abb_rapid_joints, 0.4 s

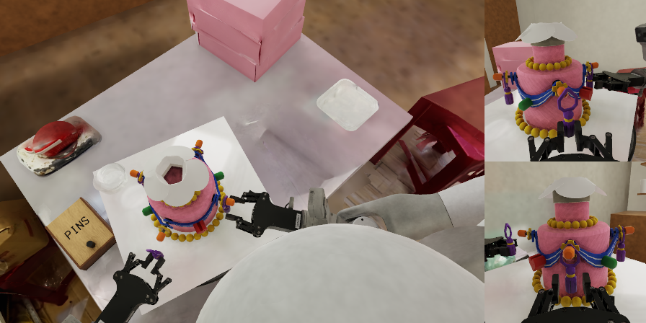R joints 20 71 -85 -128 28 -37 -22, 281 -38 257, 62 78 13, 78 -62 -1, 30. L joints -55 97 113 -127 -50 -45 -14, 259 143 264, 51 -86 -2, -86 -51 1, 13. Camera 108 37 897, 37 -19 -91, -47 -89 0
T_ROB_R: MoveAbsJ [20.4,71.3,-84.5,-128.1,27.5,-36.9,-21.9], vmax, fine, tool0;
T_ROB_R: g_MoveTo 30.5;
T_ROB_L: MoveAbsJ [-55.0,97.4,113.1,-127.1,-50.3,-45.3,-13.7], vmax, fine, tool0;
T_ROB_L: g_MoveTo 13.4;

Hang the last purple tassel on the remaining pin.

T_ROB_R: MoveAbsJ [16.7,78.4,-86.6,-128.0,23.0,-45.2,-22.9], vmax, fine, tool0;
T_ROB_R: g_MoveTo 32.1;
T_ROB_L: MoveAbsJ [-56.4,94.3,111.7,-127.2,-51.0,-41.1,-12.5], vmax, fine, tool0;
T_ROB_L: g_MoveTo 0.0;
